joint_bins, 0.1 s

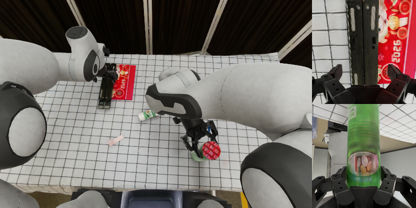R joints -4 20 26 -129 -15 76 -45, 253 -201 165, -78 -52 -35, 56 -83 0, 61. L joints 6 23 -4 -123 2 147 -44, 568 268 67, 0 -1 -100, -1 -100 1, 85. Camera 160 -14 838, 36 3 -93, 7 -100 0

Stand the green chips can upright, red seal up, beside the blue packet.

128 128 128 128 128 128 128 64 128 128 128 128 128 128 128 255
